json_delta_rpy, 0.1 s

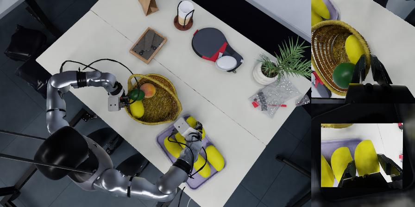R 379 -232 88, 50 24 -83, 86 -12 49, 57. L 264 70 74, -5 -45 -89, -59 73 -34, 11. Camera 146 -216 1075, 20 18 -96, 65 -76 0

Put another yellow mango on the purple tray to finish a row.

{"right": {"position": {"x": 2.3, "y": -0.6, "z": -3.3}, "rotation": {"roll": 0.0, "pitch": -0.1, "yaw": -0.2}, "grip": 0.21}, "left": {"grip": 0.00}}
